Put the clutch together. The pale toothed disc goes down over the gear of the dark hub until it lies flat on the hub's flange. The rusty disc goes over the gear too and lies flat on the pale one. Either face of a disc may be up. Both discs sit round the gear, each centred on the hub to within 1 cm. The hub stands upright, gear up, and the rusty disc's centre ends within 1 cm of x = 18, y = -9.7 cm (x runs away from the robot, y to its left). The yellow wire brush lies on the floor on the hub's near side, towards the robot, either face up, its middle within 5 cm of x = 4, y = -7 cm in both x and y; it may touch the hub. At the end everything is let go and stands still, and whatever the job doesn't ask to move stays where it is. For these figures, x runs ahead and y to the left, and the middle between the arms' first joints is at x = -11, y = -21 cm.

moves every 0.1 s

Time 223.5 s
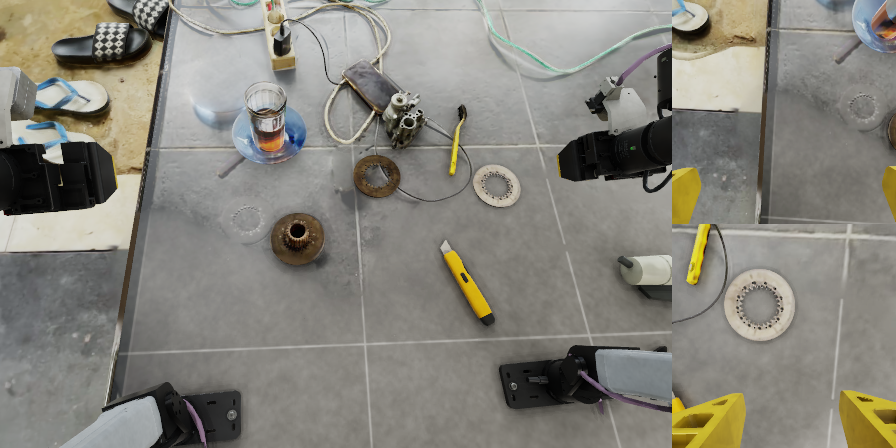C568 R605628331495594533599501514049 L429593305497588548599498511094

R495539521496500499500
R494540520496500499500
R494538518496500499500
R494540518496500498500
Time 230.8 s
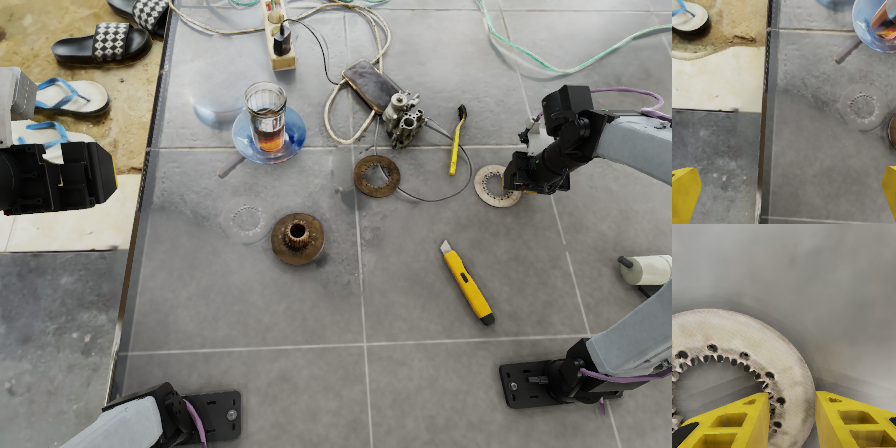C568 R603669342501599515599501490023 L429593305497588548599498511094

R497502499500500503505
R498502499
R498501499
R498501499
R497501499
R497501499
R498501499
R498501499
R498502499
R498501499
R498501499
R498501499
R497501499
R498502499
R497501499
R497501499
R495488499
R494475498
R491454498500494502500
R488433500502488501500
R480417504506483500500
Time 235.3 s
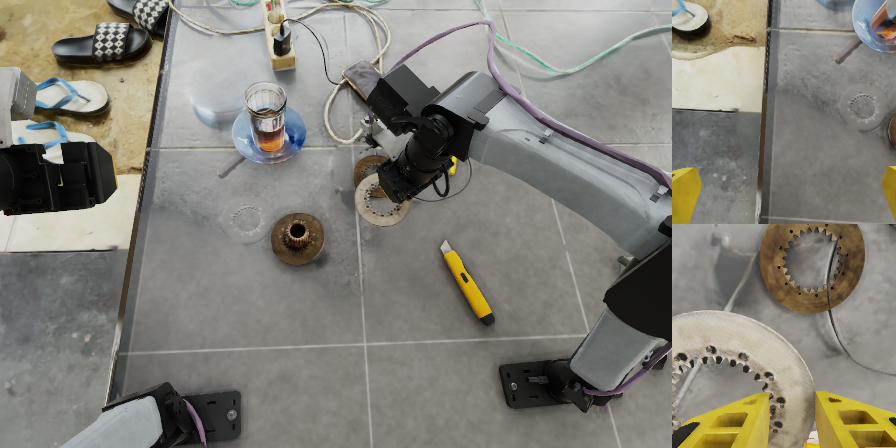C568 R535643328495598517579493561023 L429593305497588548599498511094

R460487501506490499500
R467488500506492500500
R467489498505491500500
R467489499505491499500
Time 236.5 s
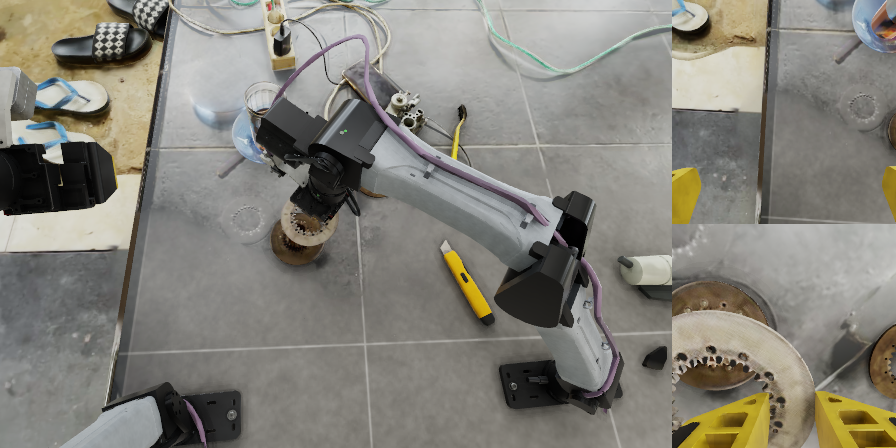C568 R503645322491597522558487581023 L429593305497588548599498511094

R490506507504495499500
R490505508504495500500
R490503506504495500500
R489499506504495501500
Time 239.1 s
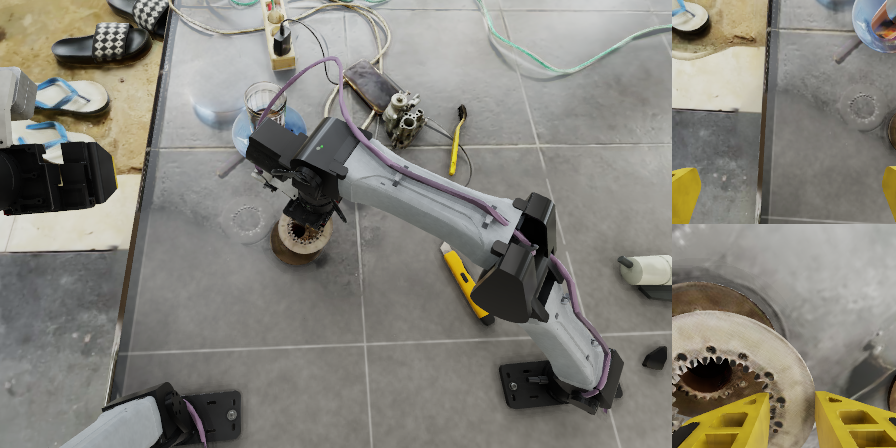C568 R500655322496598520551485585023 L429593305497588548599498511094

R493488506504499503500
R494488505504499503500
R496490504503499502500
R499495502
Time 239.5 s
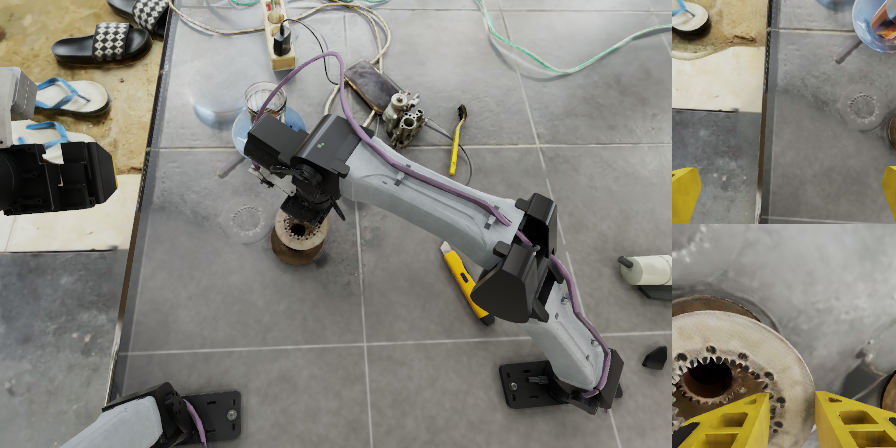C568 R499653323493597523551484585023 L429593305497588548599498511094

R499495501
R499496501
R499495501
R497497499
R495499498
R494499498
R493500497
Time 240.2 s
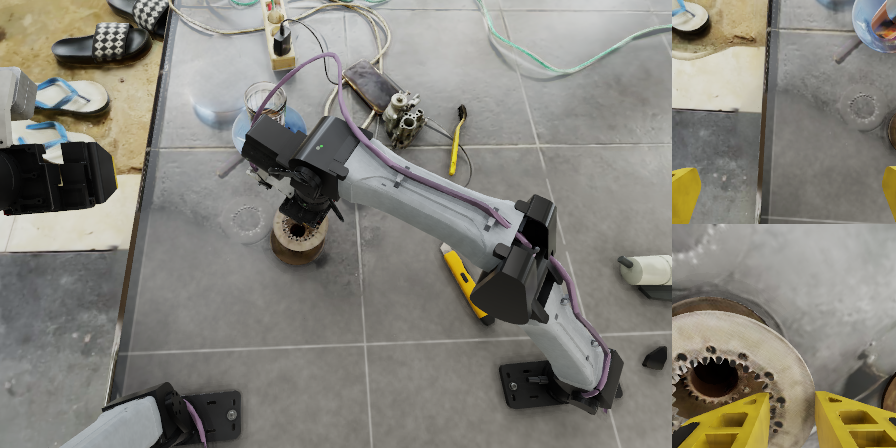C568 R498652322492597523550484585023 L429593305497588548599498511094

R493503497
R495506498
R497510499
R499512500
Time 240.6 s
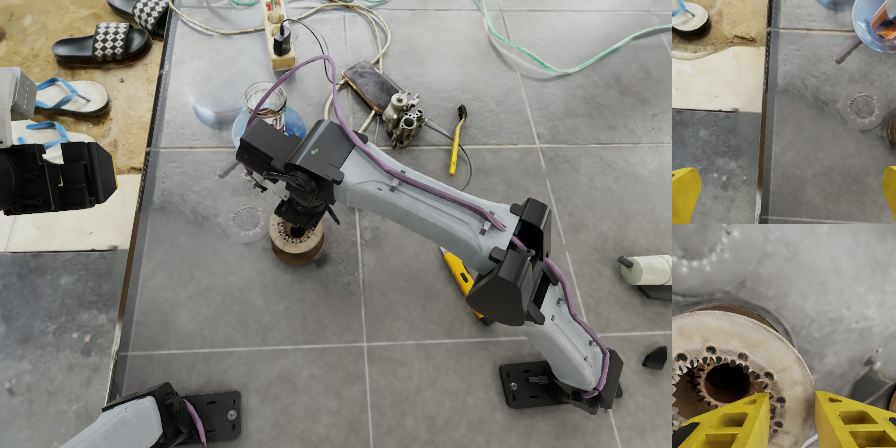C568 R496653322491597524549483586023 L429593305497588548599498511094

R500512500
R500514500
R501515500
R500513500
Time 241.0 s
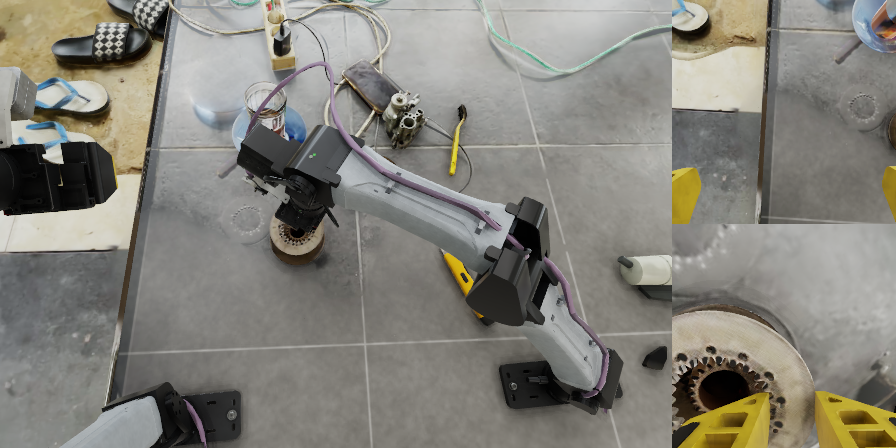C568 R496656321492597523549483586023 L429593305497588548599498511094

R500512500
R500511501
R500510501
R499508501
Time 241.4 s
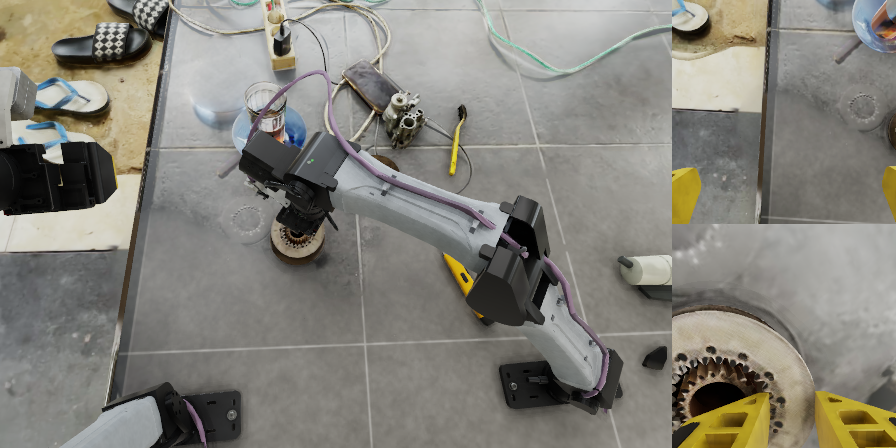C568 R496659321493597523549483586023 L429593305497588548599498511094

R499508501
R500508500
R500500500500500500500
hold
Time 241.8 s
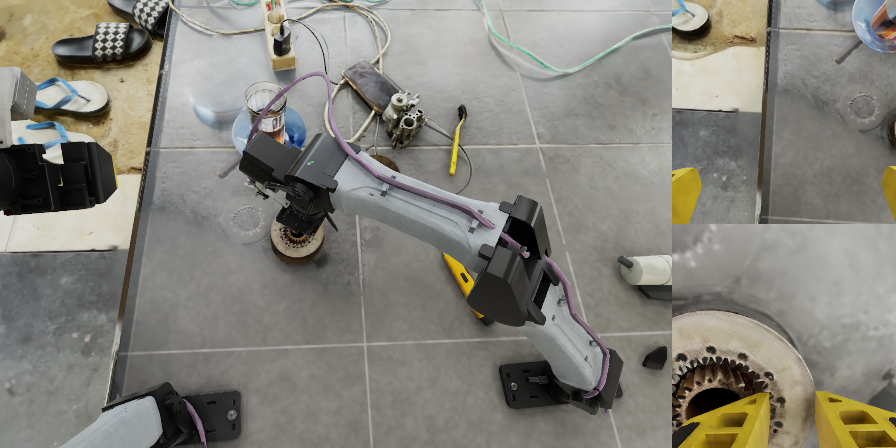C568 R496660322493597524549483586023 L429593305497588548599498511094

hold
hold
R500500500500500500514
hold
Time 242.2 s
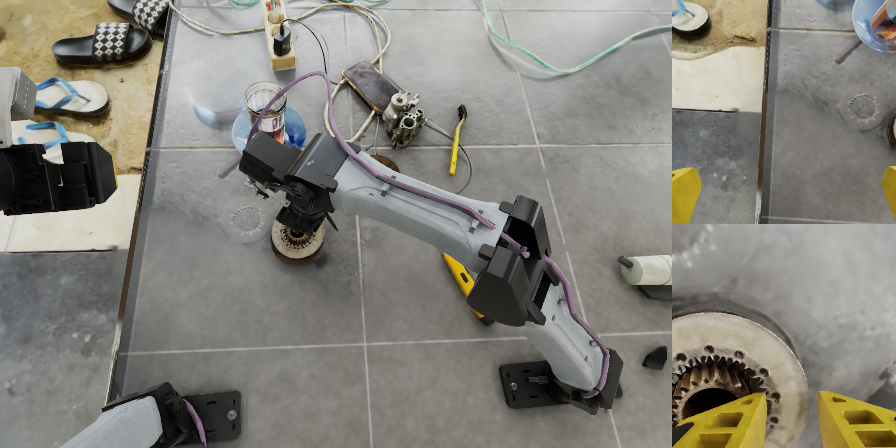C568 R496659322493597525549481585031 L429593305497588548599498511094

hold
R499502496498500501490
R499502496498500501495
R499502497499500500494
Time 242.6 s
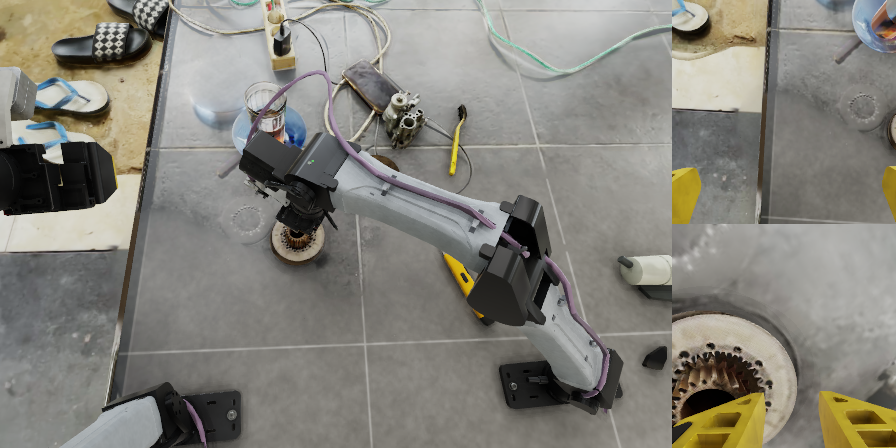C568 R496659322492597524549482585028 L429593305497588548599498511094

R500502498
R500502498
R501502498
R501502498
R501502498
R501502499
R501502499
R501502499
R501502499
R501502499
R501502499
R501502499
R501502499
R501502499
R501502499
R501502499
R501502499
hold
R501502499
R501501499
hold
hold
R501501500
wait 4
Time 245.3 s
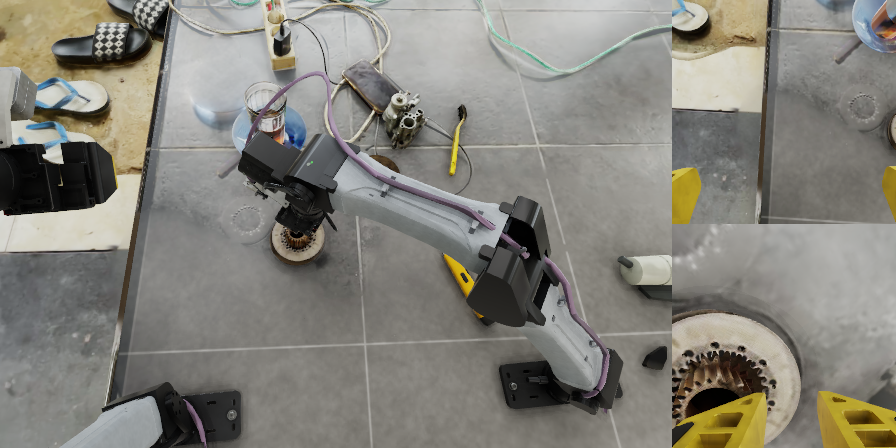C568 R496659322493597524549482585026 L429593305496588548599498511094

hold
hold
hold
hold
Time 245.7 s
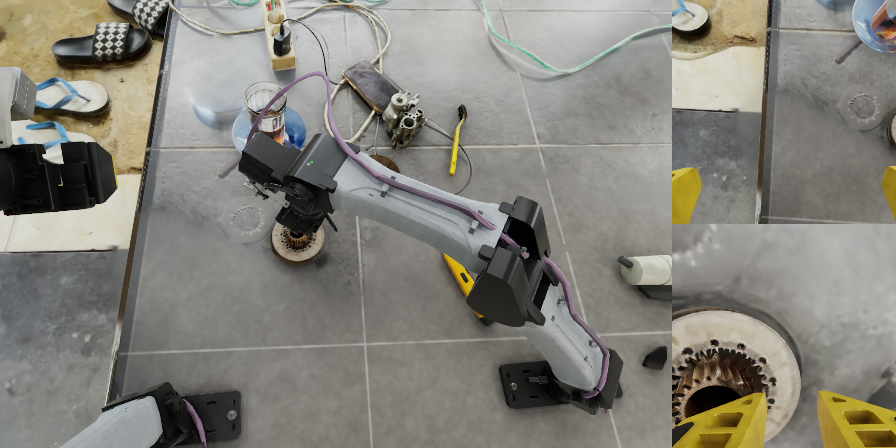C568 R496659322493597524549482585026 L429593305496588548599498511094

R500490501500500502500
R499479501501500503500
R505463504502503505500
R510449508502507508500
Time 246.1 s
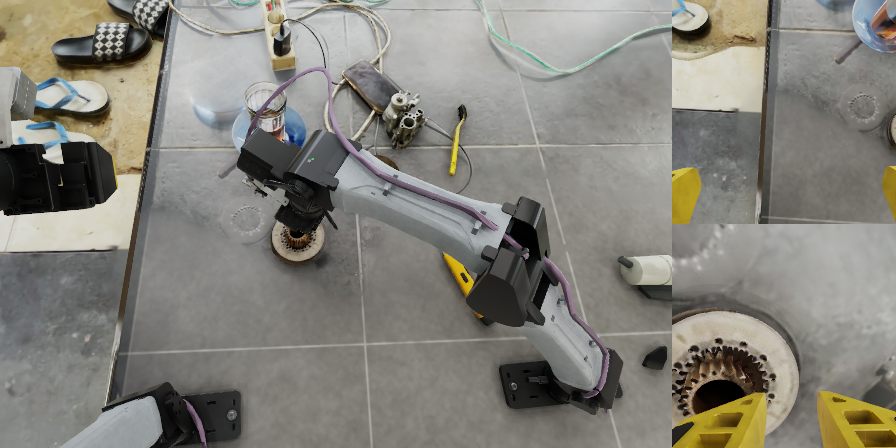C568 R496657322492597524550483585026 L429593305496588548599498511094

R523452514500511507500
R532451521499513506500
R537453526499514506500
R540462526498514505500
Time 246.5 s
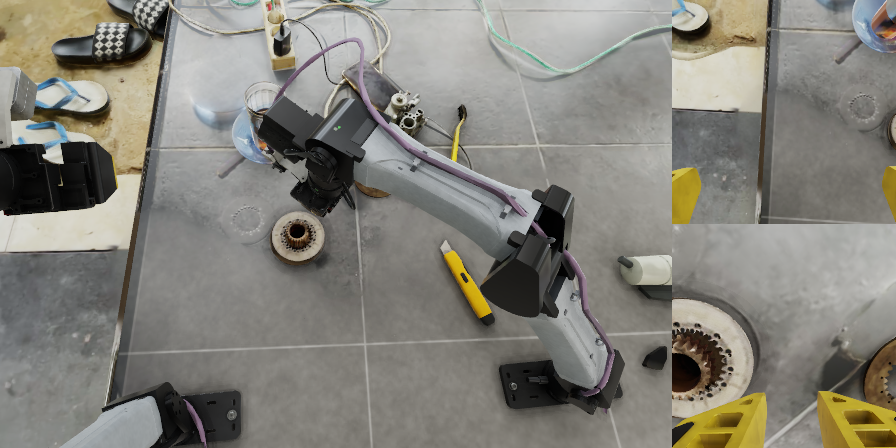C568 R504650328493597522560486579026 L429593305496588548599498511094

R540470523498513504500
R539475519497512503500
R540480518497511503500
R541482519498512504500
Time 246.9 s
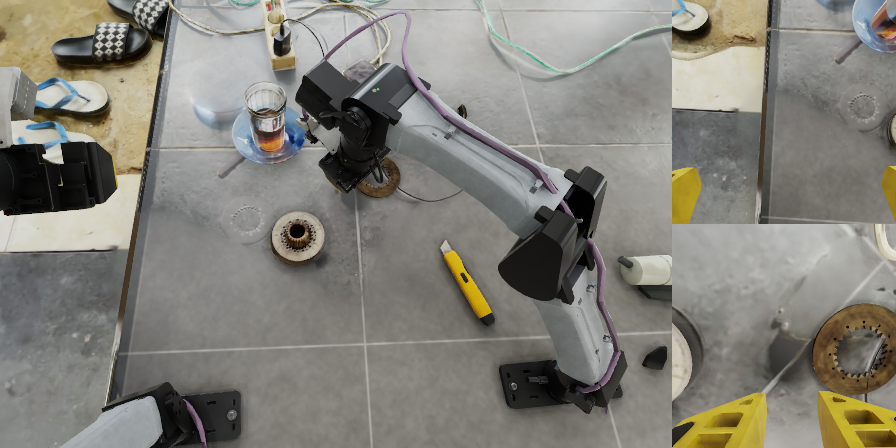C568 R514647335495598520569489571026 L429593305496588548599498511094

R540482518499512505500
R538482521500512506500
R535483524502512507500
R533486523502511507500
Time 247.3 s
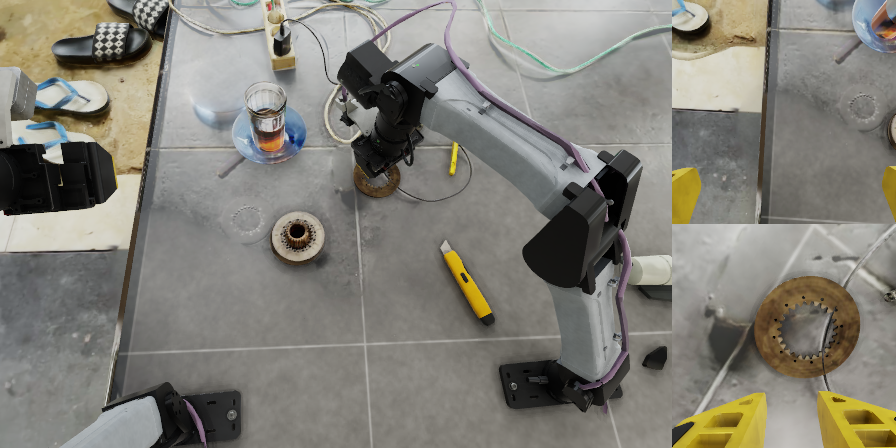C568 R529648343497599515579493560026 L429593305496588548599498511094

R528499519502512507500
R522508516502512507500
R516513513502511507500
R507504511504508507500
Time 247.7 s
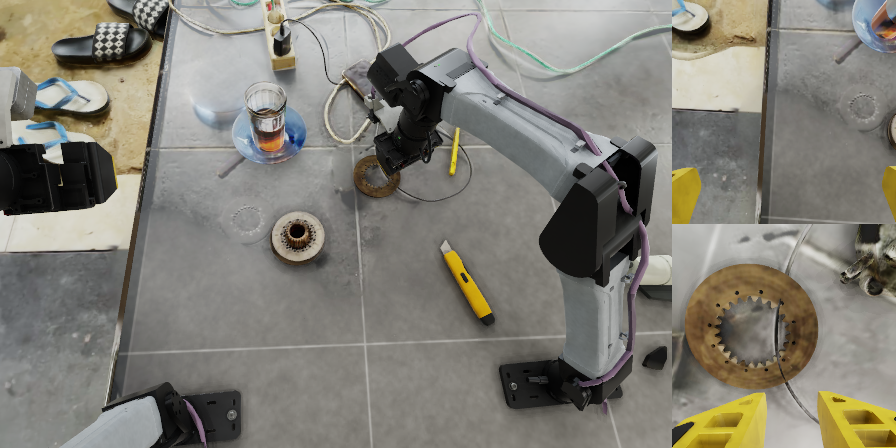C568 R539656347499599512587495550026 L429593305496588548599498511094

R501500510505506507500
R498500508506505506500
R499501507505505505500
R500500506504505505500
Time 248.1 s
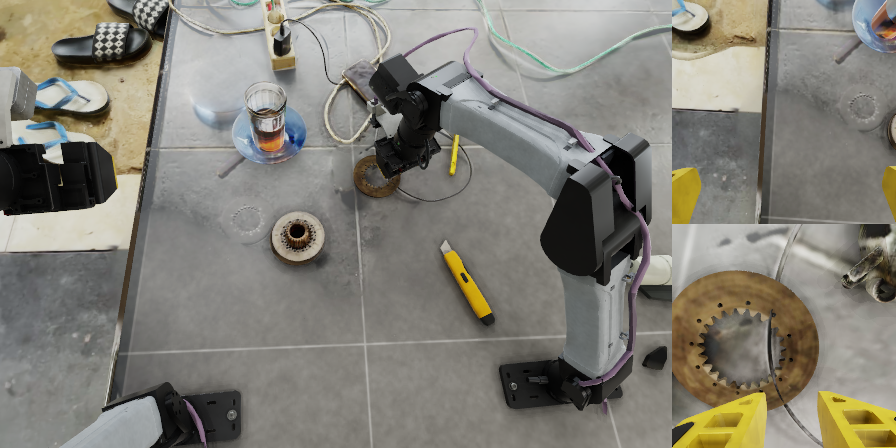C568 R539661347497599513589497546026 L429593305496588548599498511094

R500497506504504505500
R500498505504504504500
R502499504503503503500
R502498505503503503500
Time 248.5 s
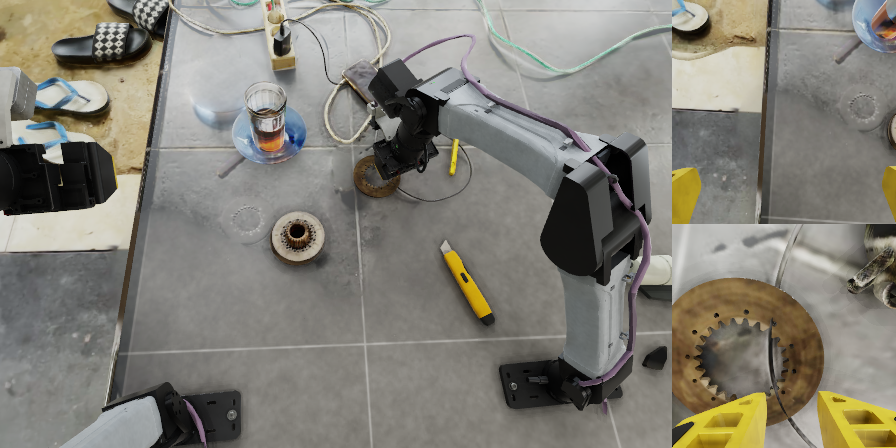C568 R538664348496599513590498543026 L429593305496588548599498511094

R502499505503503503500
R503500504503503503500
R503499503502503503500
R503496503502502502500
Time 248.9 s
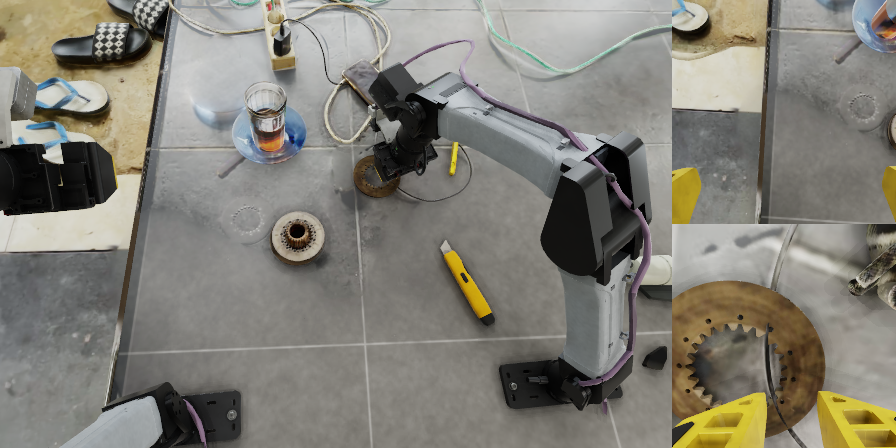C568 R539665348496599514591498542026 L429593305496588548599498511094

R502493504502502502500
R502493503502501502500
R502493503502501502500
R502493503502501502500
R502493503502501502500
R502493503502501502500
R502493503502501502500
R502493503502501502500
R502493503502501502500
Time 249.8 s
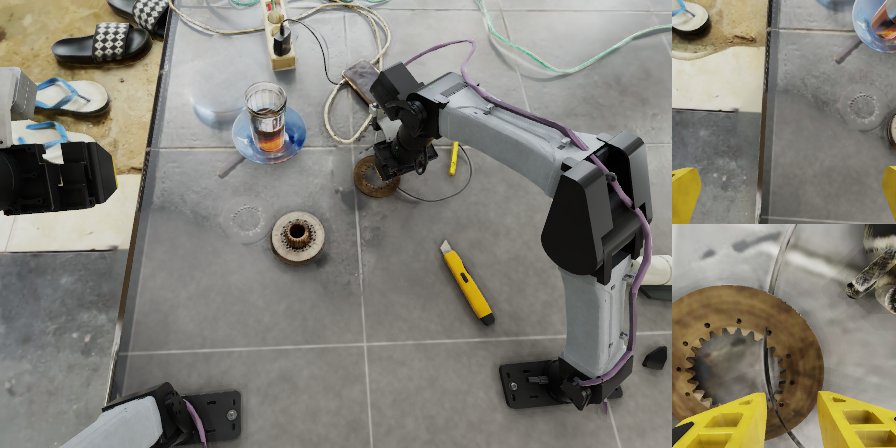C568 R539666348495599514591499541026 L429593305496588548599498511094

R502493502
R500492501
R499491501
R499491501
R499491500
R499491500
R500491500
R499491500
R499491501
R499490501
R499490501
R499490501
R499490501
R499490501
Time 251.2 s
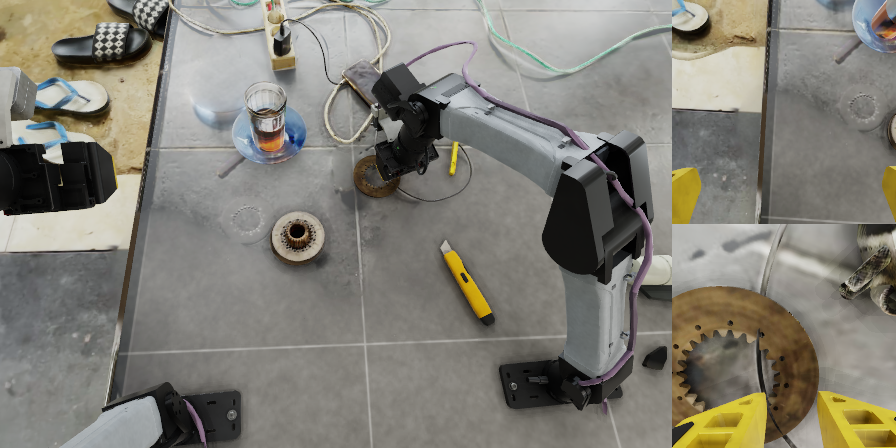C568 R539666349495599514592499540026 L429593305496588548599498511094

R499491501
R499493500
R500497500
hold
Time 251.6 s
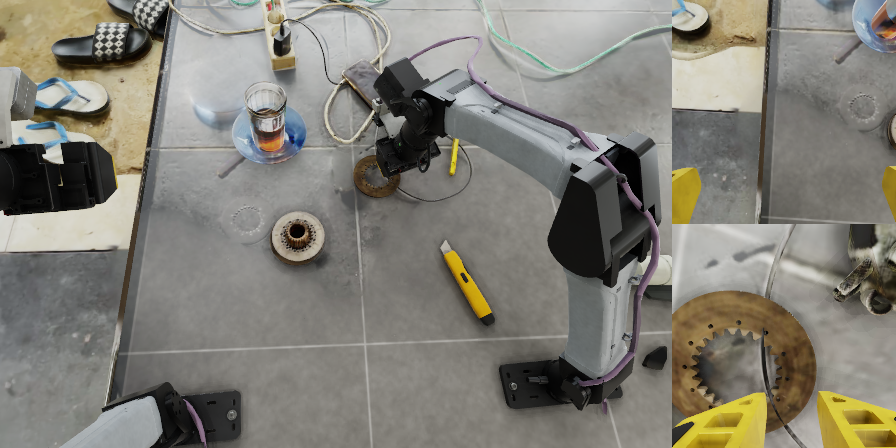C568 R539663349493598516592499540026 L429593305496588548599498511094

R500503499
R501503499
R501503502500499499522
R501503505500499499522
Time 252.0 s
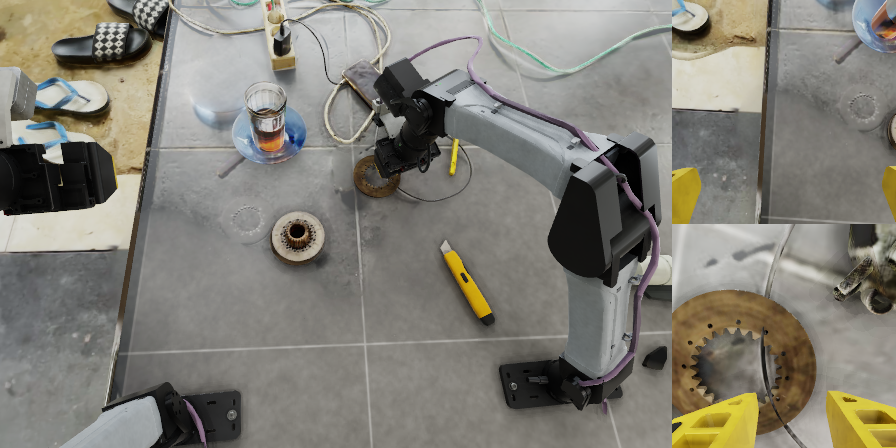C568 R539663349494598516592499540041 L429593305496588548599498511094

R501503506500500500512
R501506506
R500509505
R499510504
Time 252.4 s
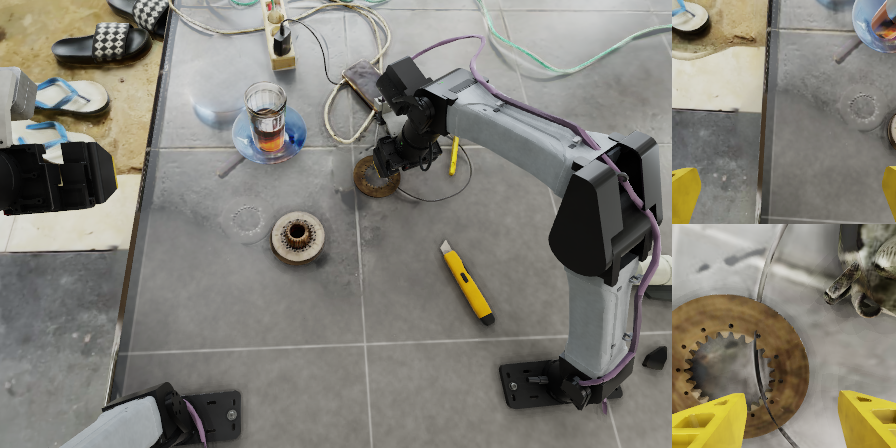C568 R540663350493598517592500539047 L429593305496588548599498511094

R498513503
R499517502
R500519500
R501521499498499498500
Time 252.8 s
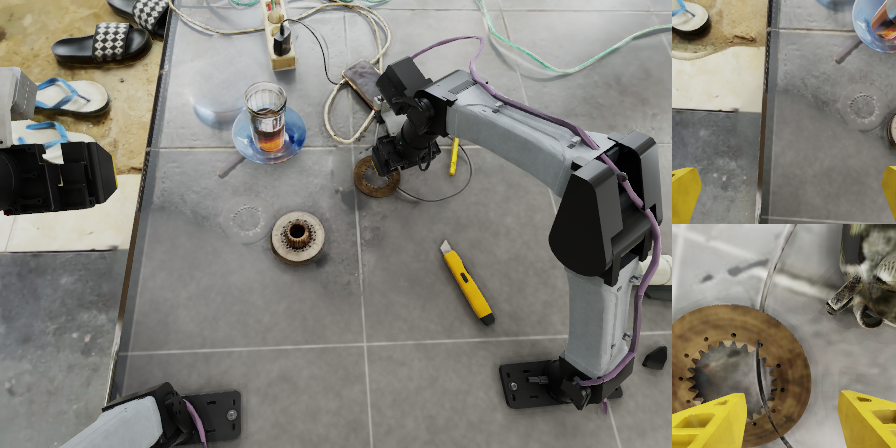C568 R539664351492598518592500539047 L429593305496588548599498511094

R501522499498499498500
R500522499498499498500
R500524499497499498500
R501525499497499498500
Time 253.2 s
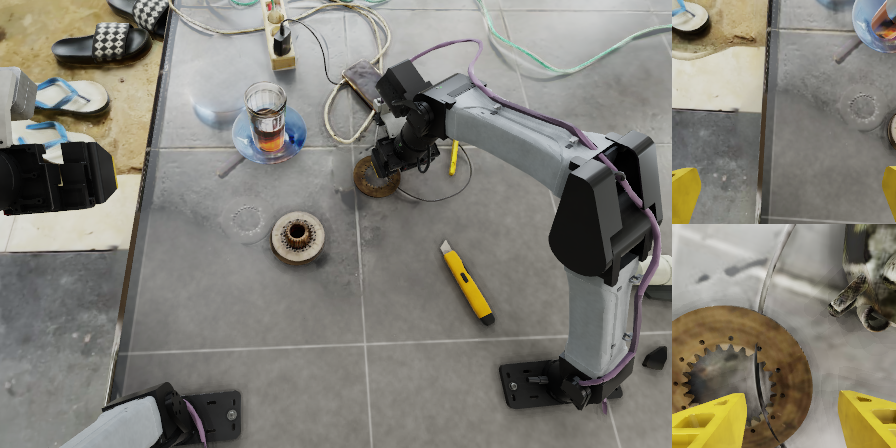C568 R539665351492598519592500539047 L429593305496588548599498511094

R501526498497499498500
R502529498497499497500
R502530497496499497500
R501530498497499497500
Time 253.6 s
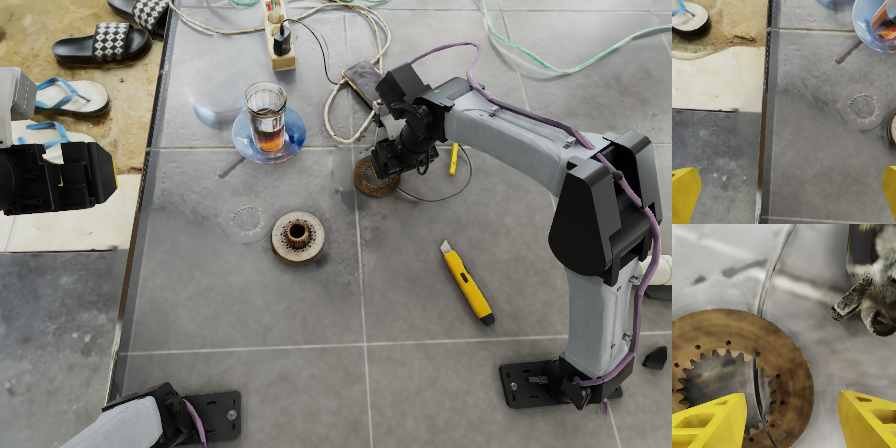C568 R539667351491598519592500539047 L429593305496588548599498511094

R501528497496499497500
R502527497496499497500
R502524497496499497500
R501523497496499497500
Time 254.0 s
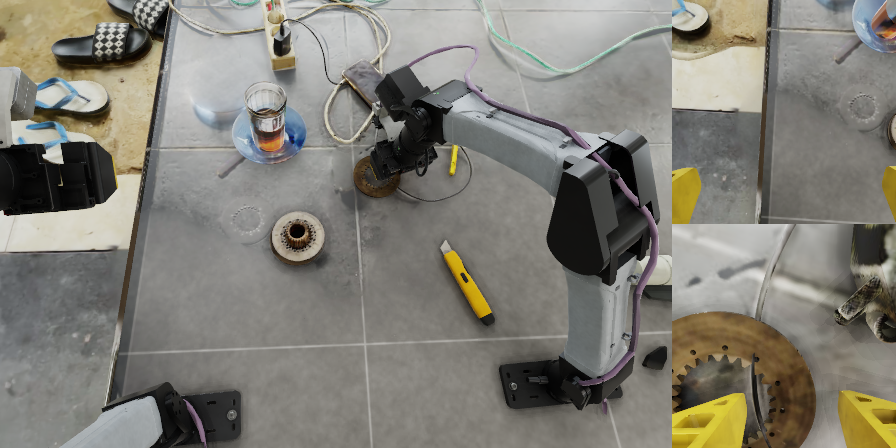C568 R539668351491598519592500539047 L429593305496588548599498511094

R502523497496499497500
R502523497496499497500
R502523497496499497500
R502522497496499497500
R502523497496499497500
R502519497497499498500
R500500500500500500500
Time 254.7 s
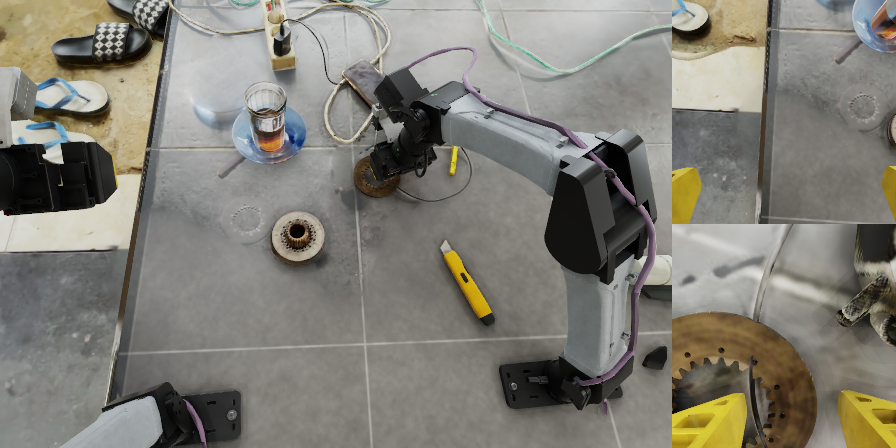C568 R539669351492598519592500539047 L429593305496588548599498511094

hold
R500500500
hold
R500503499500496499495
R500506499501492498495
R500506499500492498490
R500506499500494499490
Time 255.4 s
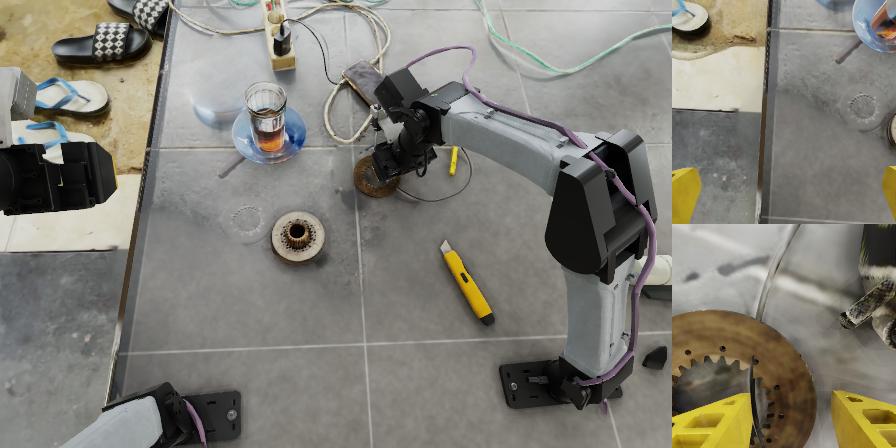C568 R539669351492598519590499543038 L429593305496588548599498511094

R500506499500496499490
R501506499500498499490
R501506498499498499490
R501506498499498499490
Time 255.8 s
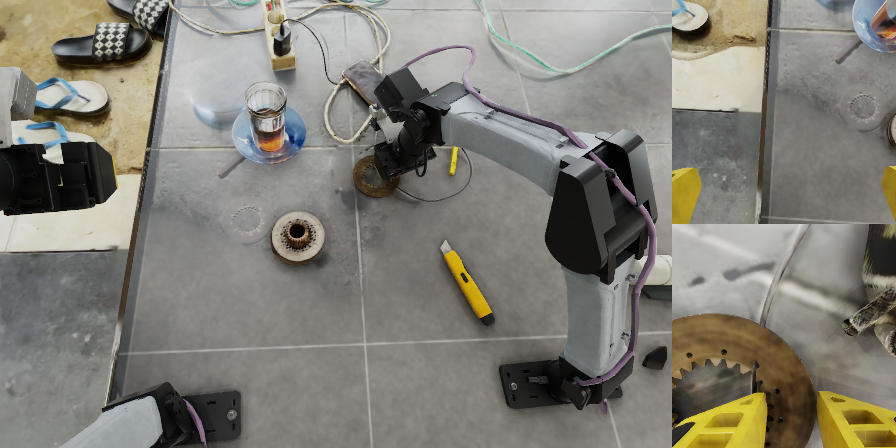C568 R539669352491598520590499544026 L429593305496588548599498511094

R502506497499498499490
R502506497499499499495
R502506497499499499495
R502506497499499499495
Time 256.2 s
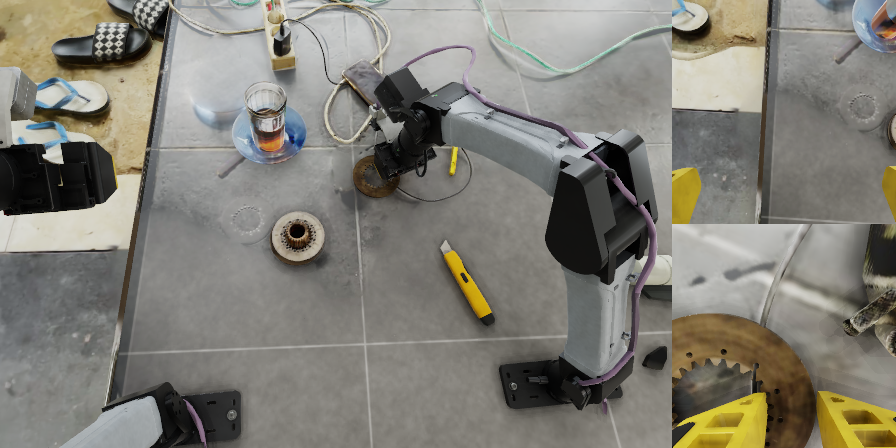C568 R539669352491598520589499545026 L429593305496588548599498511094

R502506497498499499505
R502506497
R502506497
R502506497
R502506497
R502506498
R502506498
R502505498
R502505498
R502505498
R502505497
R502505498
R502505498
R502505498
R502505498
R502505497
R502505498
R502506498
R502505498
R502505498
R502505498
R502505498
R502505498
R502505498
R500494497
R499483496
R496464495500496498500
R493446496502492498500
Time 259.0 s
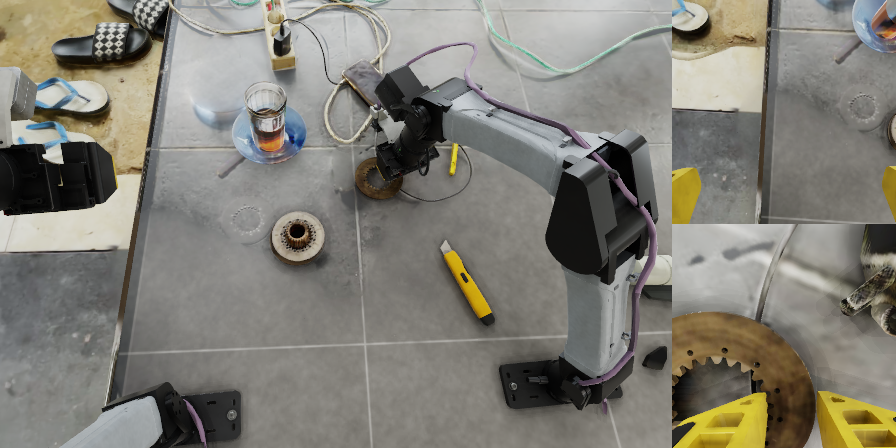C568 R540666350493598516589499546025 L429593305496588548599498511094

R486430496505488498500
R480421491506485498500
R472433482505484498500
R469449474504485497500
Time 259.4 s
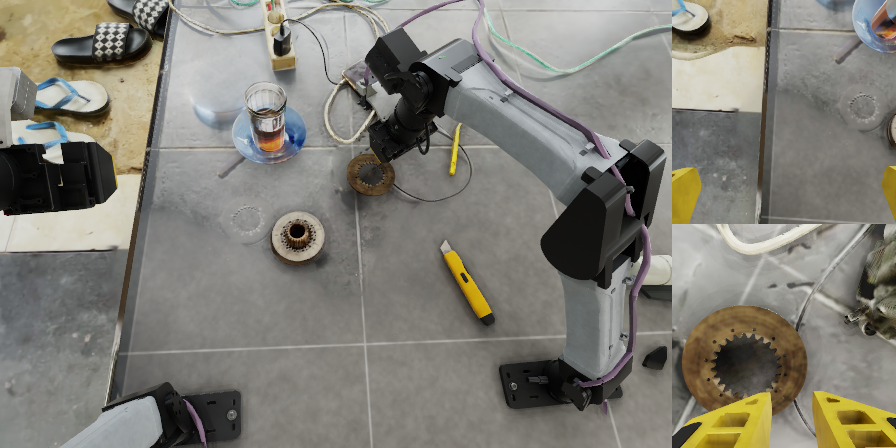C568 R532648349490597520581496558021 L429593305496588548599498511094

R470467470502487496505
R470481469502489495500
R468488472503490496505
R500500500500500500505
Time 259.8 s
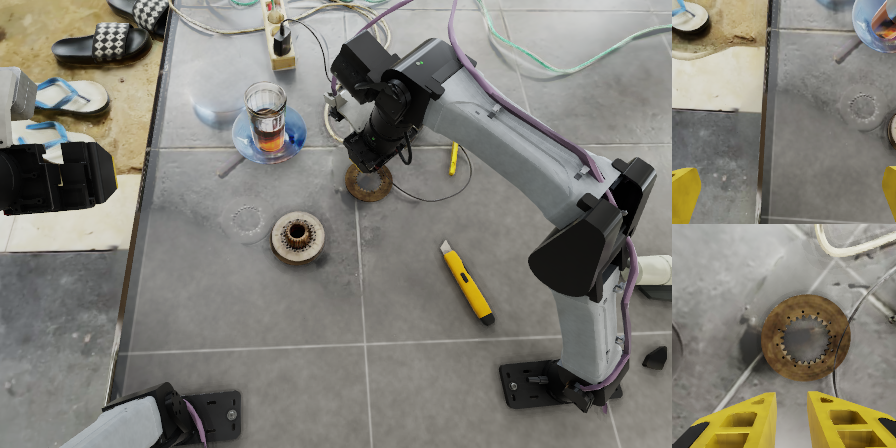C568 R521641339490597520572494569015 L429593305496588548599498511094

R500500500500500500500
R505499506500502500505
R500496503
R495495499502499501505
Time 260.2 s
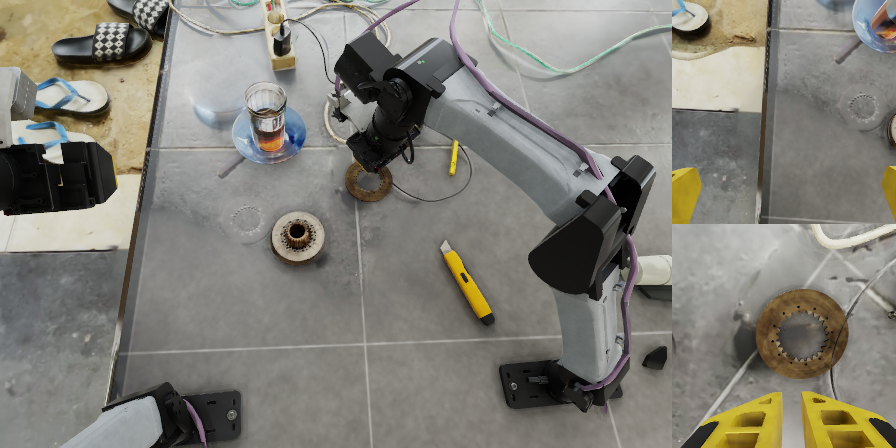C568 R524643341491598518574494567009 L429593305496588548599498511094

R494495499502499501505
R494495499
R494495499502499501505
R494495499
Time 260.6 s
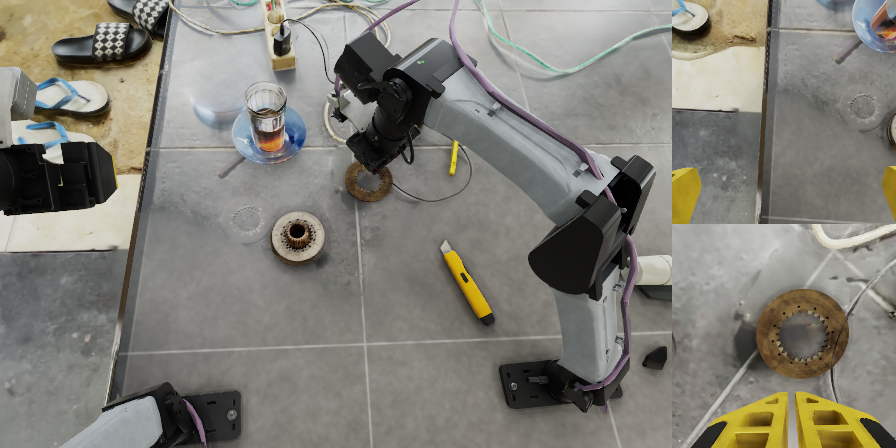C568 R524643341491598518574494567003 L429593305496588548599498511094

R494495499502499501505
R494495499502499501505
R494495499
R495495500
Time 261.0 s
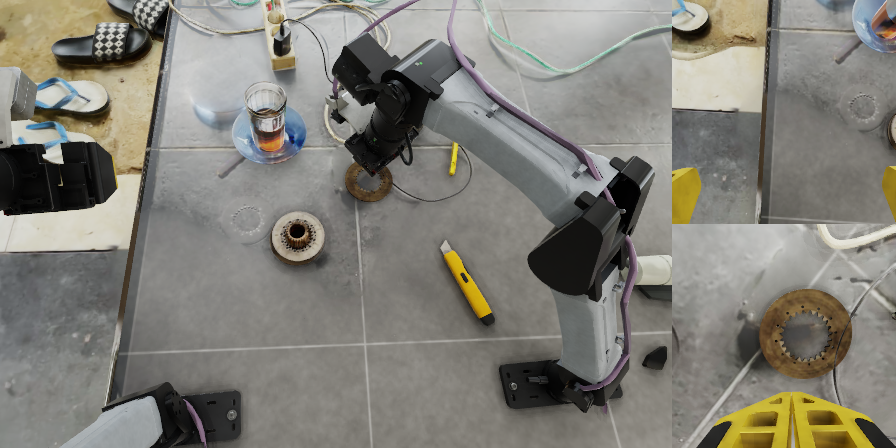C568 R523643340491598518573494568000 L429593305496588548599498511094

R497495501
R499495503
R499496504
R499496504
R510498514501501501540
R520500524500502502540
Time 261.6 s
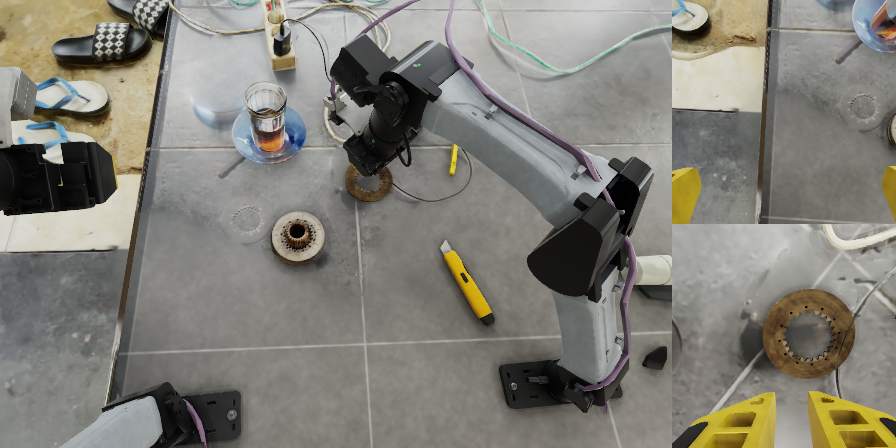C568 R523643339490598518573494569016 L429593305496588548599498511094

R525501529500502502531
R524515529499503502508
R515528522498502502500
R507537514498501502500
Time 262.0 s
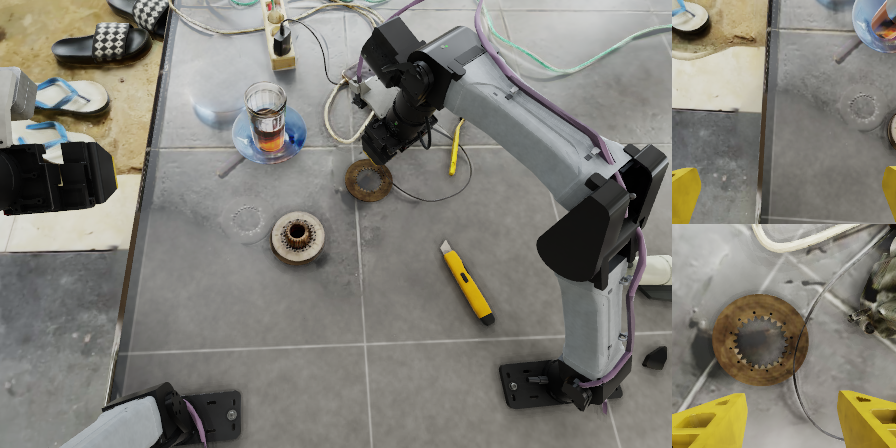C568 R532646348491598518576495565047 L429593305496588548599498511094

R501533507497500502500
R499528506
R498522508500500503500
R500521507
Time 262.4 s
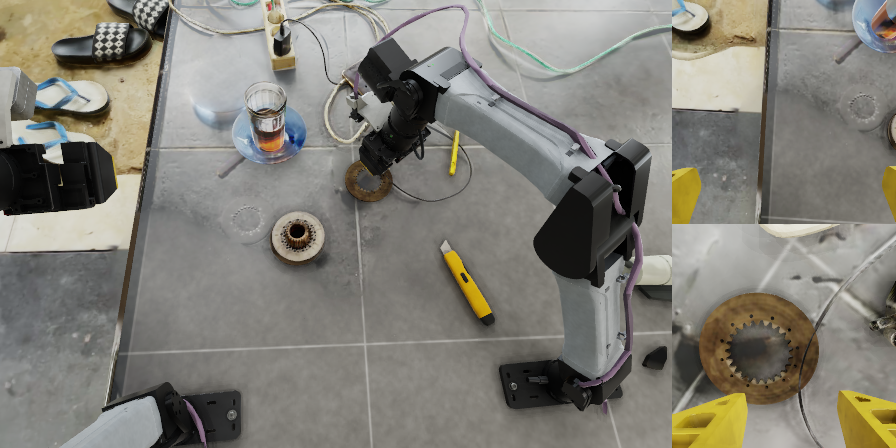C568 R531654348490598516575497566047 L429593305496588548599498511094

R501520507
R502518507
R501516507500502502500
R502516506
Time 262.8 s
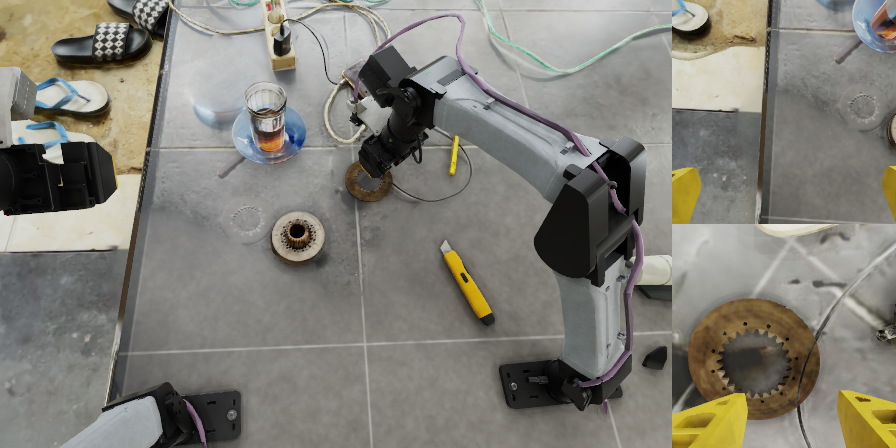C568 R532657349489598516575497566047 L429593305496588548599498511094

R502517505
R503517504
R503516504
R503512503
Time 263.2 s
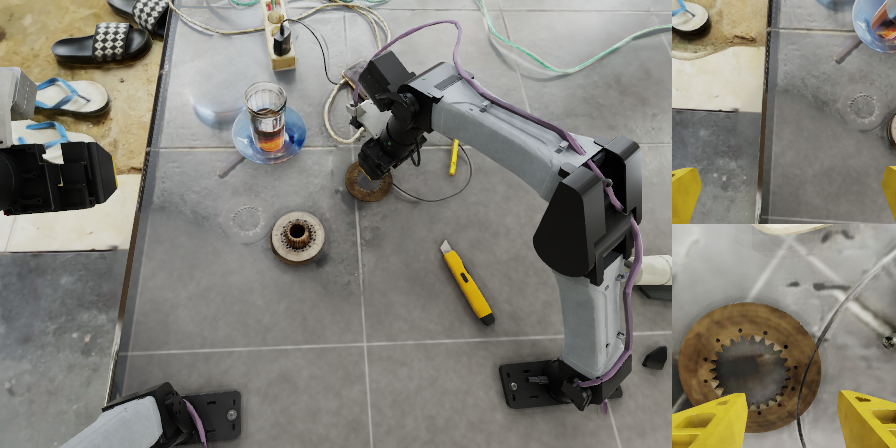C568 R532660349489598516575497566047 L429593305496588548599498511094

R503509503
R502508503
R503507503
R503507502
R503507502
R503507502
R503507502
R503507502
R503507502
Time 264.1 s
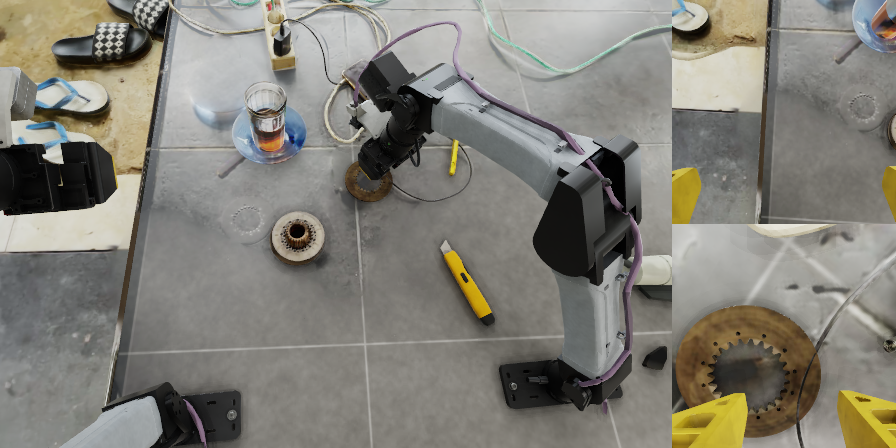C568 R532661350489598517575498566047 L429593305496588548599498511094

R503507501
R502506501
R502506500
R502505501
R502505501
R502505501
R502505501
R502505501
